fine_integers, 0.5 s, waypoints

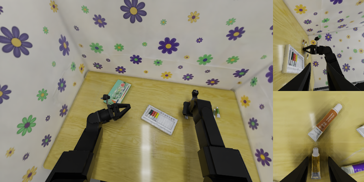R 468 -274 13, 20 -6 -98, -23 -97 1, 36. L 458 66 115, 37 -93 7, -16 1 99, 29. Base. Camera 214 28 678, 51 -1 -86, 0 -100 1
46787,-27415,1308,30716,-3635,3181,3582,45825,6592,11482,15084,1727,4228,2899,0,0,0

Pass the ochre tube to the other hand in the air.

46896,-27176,1338,30780,-3733,3193,123,45825,6594,11482,15076,1728,4221,2940,-26,-7,-2
